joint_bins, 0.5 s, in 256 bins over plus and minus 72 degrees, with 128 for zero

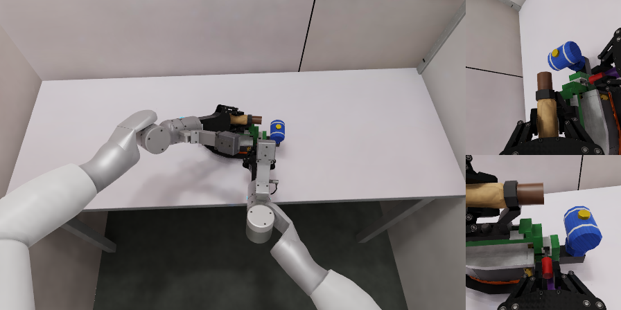R joints 24 10 -48 -83 39 11 -49, 587 -73 76, 95 -6 -31, -6 -100 0, 13. L joints -83 27 106 -61 -26 -15 -15, 630 -16 161, 48 -75 -45, -64 5 -76, 25. Camera 147 -7 867, 47 1 -88, 0 -100 -1

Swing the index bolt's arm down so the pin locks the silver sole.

126 127 123 138 117 108 130 0 128 128 128 128 128 128 128 0
